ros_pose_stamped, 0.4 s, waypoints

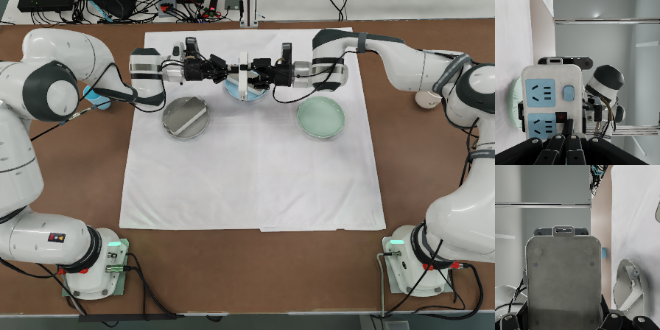R 571 39 184, 7 100 -3, 1 -3 -100, 71. L 573 61 204, -5 -100 2, 0 2 100, 1. Camera -95 18 1033, 36 1 -93, -1 -100 -1
right_pose: {position: {x: 0.5705, y: 0.0386, z: 0.1840}, orientation: {x: -0.718, y: 0.021, z: -0.031, w: 0.695}}
right_gripper: {position: 0.0707}
left_pose: {position: {x: 0.5733, y: 0.0607, z: 0.2039}, orientation: {x: 0.699, y: -0.016, z: -0.017, w: 0.715}}
left_gripper: {position: 0.0005}

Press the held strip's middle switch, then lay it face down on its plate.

right_pose: {position: {x: 0.5686, y: 0.0433, z: 0.1858}, orientation: {x: -0.717, y: 0.020, z: -0.031, w: 0.696}}
right_gripper: {position: 0.0305}
left_pose: {position: {x: 0.5740, y: 0.1001, z: 0.2045}, orientation: {x: 0.698, y: -0.018, z: -0.018, w: 0.715}}
left_gripper: {position: 0.0000}
